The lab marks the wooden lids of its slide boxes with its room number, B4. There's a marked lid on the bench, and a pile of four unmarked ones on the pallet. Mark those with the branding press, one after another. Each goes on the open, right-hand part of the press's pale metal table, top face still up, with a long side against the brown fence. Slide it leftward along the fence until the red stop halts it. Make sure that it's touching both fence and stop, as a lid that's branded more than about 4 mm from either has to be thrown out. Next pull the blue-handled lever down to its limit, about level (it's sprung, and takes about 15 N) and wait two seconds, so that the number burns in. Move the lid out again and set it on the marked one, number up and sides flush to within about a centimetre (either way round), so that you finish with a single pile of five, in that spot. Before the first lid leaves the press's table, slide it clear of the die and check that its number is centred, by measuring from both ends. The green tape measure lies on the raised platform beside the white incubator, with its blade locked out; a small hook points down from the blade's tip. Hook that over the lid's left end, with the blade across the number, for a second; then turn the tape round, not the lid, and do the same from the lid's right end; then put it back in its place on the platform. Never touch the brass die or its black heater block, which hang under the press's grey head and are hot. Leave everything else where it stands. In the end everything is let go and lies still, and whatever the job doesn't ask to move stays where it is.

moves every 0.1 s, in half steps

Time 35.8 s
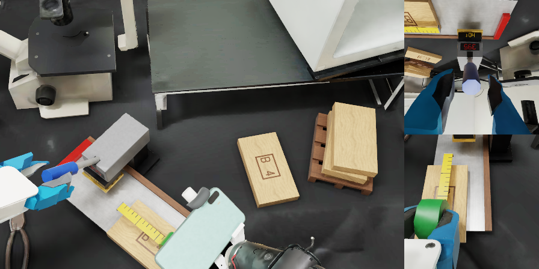C559 R501709318448574542563500578031 L450681343543568560419500559040

R497500498
R497500498
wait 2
R496512499
R496526499498498499500
R497534501
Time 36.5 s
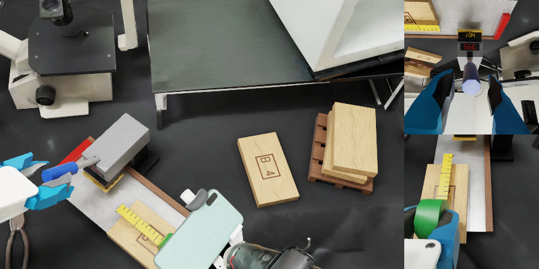C559 R500712318447574542562499579031 L450681343543568560419500559040

R497538501497498498500
R502528497
R509518494
R516510491
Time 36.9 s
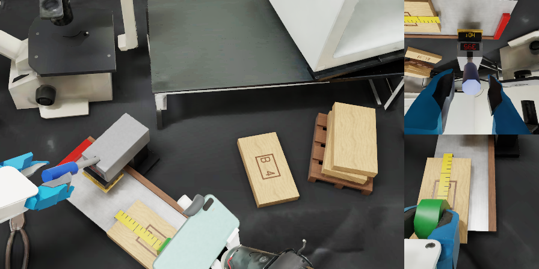C559 R500716317447574541560499580031 L450681343543568560419500559040

R522510486
R524510482
R527512482
R522512486
